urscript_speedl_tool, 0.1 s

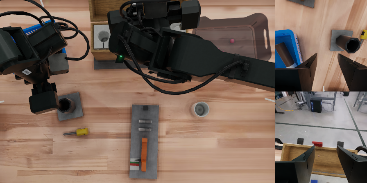R 25 634 274, -11 46 88, 99 -1 13, 40. L -227 765 107, 11 99 -12, 25 -15 -96, 38. Camera 858, 0 99 11, 100 0 0

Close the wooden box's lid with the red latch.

speedl(in_tool([-0.018, -0.054, 0.049, -0.22, 0.14, 0.13]), a=5) # right
rq_move(127) # right
speedl(in_tool([0.000, 0.000, 0.000, 0.00, 0.00, 0.00]), a=5) # left
rq_move(135) # left
